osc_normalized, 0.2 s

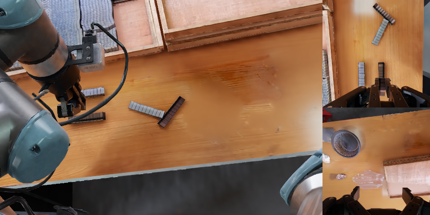R 374 -361 412, 48 1 -88, -2 100 0, 88. L 291 242 84, -1 0 -100, -99 -13 1, 17. Camera 7 5 713, 39 10 -91, 4 -100 -9

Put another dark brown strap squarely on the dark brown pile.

[0.000, 0.000, 0.000, 0.000, 0.000, 0.000, -1.00, 0.005, -0.005, 0.001, 0.000, 0.000, 0.000, 0.86]
